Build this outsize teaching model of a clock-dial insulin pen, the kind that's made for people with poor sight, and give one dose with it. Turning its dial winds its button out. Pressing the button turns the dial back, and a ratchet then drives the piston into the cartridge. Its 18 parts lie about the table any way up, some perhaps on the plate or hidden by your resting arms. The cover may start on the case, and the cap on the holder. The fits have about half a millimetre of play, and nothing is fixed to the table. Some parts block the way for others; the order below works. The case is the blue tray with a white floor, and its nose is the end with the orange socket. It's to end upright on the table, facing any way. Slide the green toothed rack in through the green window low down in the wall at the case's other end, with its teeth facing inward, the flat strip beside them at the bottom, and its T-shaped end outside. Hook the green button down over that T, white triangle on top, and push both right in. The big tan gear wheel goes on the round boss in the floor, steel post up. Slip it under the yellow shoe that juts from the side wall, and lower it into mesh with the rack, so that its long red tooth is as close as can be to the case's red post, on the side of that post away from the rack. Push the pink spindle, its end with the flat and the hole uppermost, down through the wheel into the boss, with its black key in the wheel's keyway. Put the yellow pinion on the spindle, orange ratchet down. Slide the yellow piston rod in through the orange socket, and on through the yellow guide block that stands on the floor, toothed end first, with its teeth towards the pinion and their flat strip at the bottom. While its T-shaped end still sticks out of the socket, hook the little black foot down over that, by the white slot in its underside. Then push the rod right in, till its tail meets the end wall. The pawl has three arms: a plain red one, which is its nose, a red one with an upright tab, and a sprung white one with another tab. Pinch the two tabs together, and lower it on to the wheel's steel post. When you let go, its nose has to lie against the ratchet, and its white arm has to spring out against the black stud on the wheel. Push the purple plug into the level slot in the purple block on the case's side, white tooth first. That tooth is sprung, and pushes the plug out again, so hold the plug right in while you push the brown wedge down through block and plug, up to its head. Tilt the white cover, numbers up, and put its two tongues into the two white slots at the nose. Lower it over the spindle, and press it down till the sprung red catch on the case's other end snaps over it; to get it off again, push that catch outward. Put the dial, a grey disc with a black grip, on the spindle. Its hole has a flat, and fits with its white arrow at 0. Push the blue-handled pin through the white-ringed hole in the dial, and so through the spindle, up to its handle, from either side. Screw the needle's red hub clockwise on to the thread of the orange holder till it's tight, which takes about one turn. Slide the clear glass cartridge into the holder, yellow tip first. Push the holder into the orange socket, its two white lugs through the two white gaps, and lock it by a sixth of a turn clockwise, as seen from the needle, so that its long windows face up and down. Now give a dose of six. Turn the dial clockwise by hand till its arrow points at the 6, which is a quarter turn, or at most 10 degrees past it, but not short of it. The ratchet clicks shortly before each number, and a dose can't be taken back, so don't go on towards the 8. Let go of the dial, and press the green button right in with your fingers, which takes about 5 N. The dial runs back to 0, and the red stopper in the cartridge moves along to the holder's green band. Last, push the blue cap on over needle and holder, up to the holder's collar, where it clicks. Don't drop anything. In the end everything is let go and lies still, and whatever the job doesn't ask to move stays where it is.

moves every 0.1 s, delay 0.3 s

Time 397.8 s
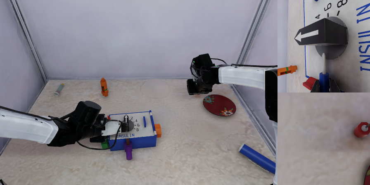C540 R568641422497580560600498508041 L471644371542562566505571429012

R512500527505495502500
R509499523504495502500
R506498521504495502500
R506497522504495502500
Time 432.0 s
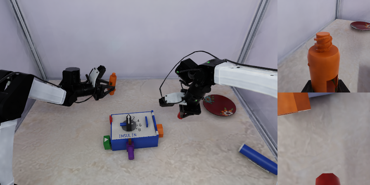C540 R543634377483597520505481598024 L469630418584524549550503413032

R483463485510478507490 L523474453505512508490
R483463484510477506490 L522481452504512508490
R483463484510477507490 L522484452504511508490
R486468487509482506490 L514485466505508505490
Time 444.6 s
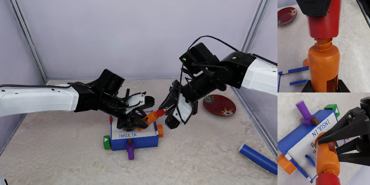C540 R519605354438577515428437530024 L506622356580560504495513401032

R496504499 L502499499
R496504499 L501499499
R497504499
R498504499
R499504499
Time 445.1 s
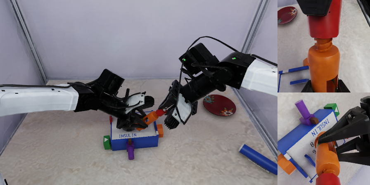C540 R518605354438577516429437530024 L506623356580560504495513401032

R500503499
R500503498
R501502498
R501501498
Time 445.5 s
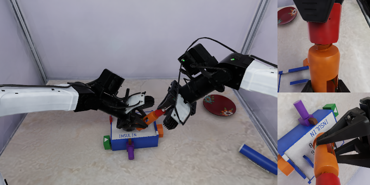C540 R518606354438577516429436529024 L506622356580560504495513401032

R501501498
R501501498
R501501498
R501501498
R501501498
R501501498
R501501498
R501501498499499499506
R500502499
R500502499485516503500
R500502499471534506500
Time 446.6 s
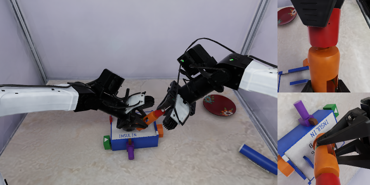C540 R517606354438577515429437529024 L506622356580560504495513401032

R500502499459549509500
R500502499452557511500
R500501500449561511500
R500501500448562512500
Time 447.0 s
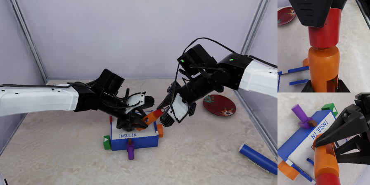C540 R517606354438577515436439548024 L506622356580560503495512401032

R500501500447563512500
R501501500447564512500
R500500500447565512500
R501500501447565512500
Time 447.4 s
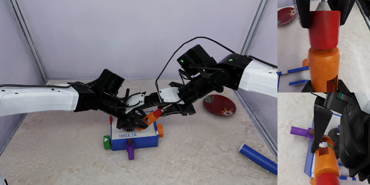C540 R517606354438577514482468593025 L506622356580560503495512401032

R501500501447565512500
R501500502448565512500
R501500502448565511500
R501500502448565511500
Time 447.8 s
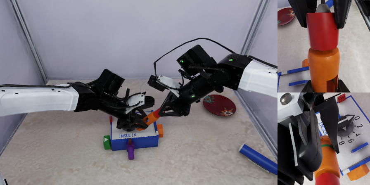C540 R517607354438577514541517590025 L506622356580559503494512401032

R501500502448565511500
R501500503448565511500
R501500503448565511500
R501500503449565511500
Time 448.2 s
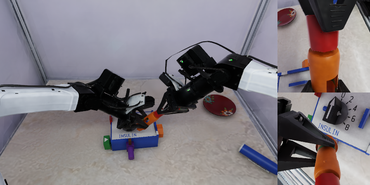C540 R517607353437577513576556534025 L507622356580559503494513401032

R502500503449565511500
R502500503449566511500
R502500504463549507500
R502500503477532504500
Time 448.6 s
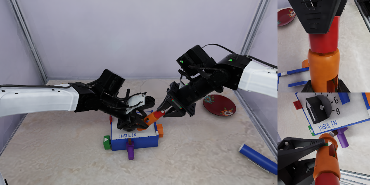C540 R517607353437577513567562459025 L507622355580559503494513401032

R502500503489517501500
R502500503495509500500 L499501501
R502500503499505499500 L499501501
R502500503500503499500 L499502501
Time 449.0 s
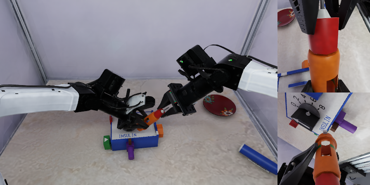C540 R517607353437577513535543417025 L507622355581559503494513401032

R502500503 L499501501
R502500503
R502500503
R502500503
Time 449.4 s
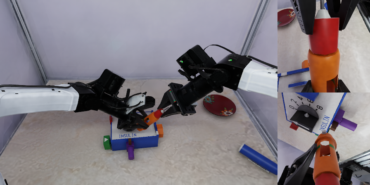C540 R517607353437577513530539413025 L507622355581559503494513401032

R502500502
R502499502
R502499501
R501499501
R501499502
R501499502
R501498502
R500498502
R500498502
R500498502
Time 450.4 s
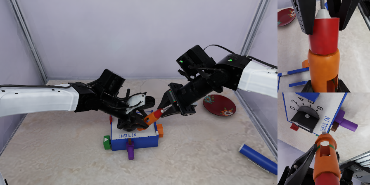C540 R517607353438577514530540413025 L507622355580559503494513401032

R500498501 L500501500504494499490
L500501500508488498490
L499501500512482497490
R499499499 L496500499513478496490
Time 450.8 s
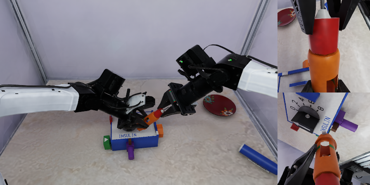C540 R517607353438577514530540414025 L507622356580559504495514401032

R498497499 L494498501514476496490
R498496500 L494498502514475495490
R498496500 L494498503515475495490
R498496501 L494498503515475495490
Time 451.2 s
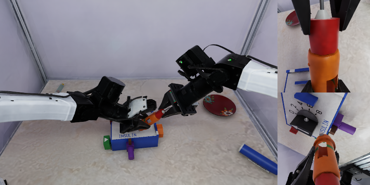C540 R518608353440578514531539413025 L508623356580556521508525404032

R497496501 L493498503515475495490
R497496502 L492497503515475494490
R496495502502500503500 L492497503515475494490
R497496502 L492498503516475493490
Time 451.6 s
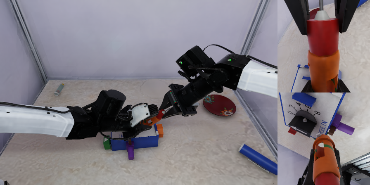C540 R519608353440579514531538413025 L508623356575549544527539412032

R498497501 L494499503516475493490
R499498500 L495500502516475493490
R499498500 L494500501516476493490
R498498498 L493500499516476493490
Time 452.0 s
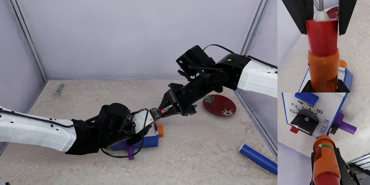C540 R518608353439578514530539413025 L507622357565538566546551427032

R497498497 L492500499516476494490
R497499497 L491501498516476495490
R497498498 L491500498512482496490
R497496499 L491497499508487498490
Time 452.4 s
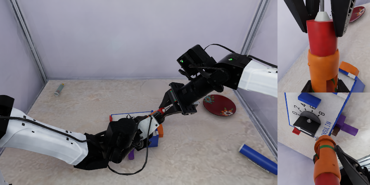C540 R519607354440578516530540414025 L508622357550523583562557447032

R497495500499501502500 L491496500505492500490
R498496500498502502500 L493497500503494500490
R499497499498502501500 L494499499502495500490
R500498499497502501500 L495500498501496500490
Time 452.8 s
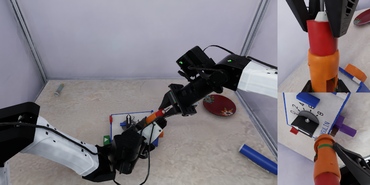C540 R518608354440578515532541415025 L508622357540512591570560462032

L496501499501496500490
R501499499498501500506 L496501499501497500490
L497501500
L497501500
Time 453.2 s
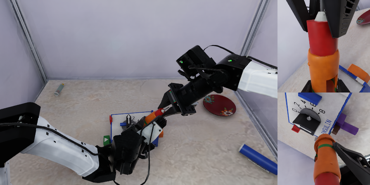C540 R518607354439577515531542415025 L507622357538510592571561464032

L498501501
R502500501 L498501501
R502500501 L498501501
R502500501
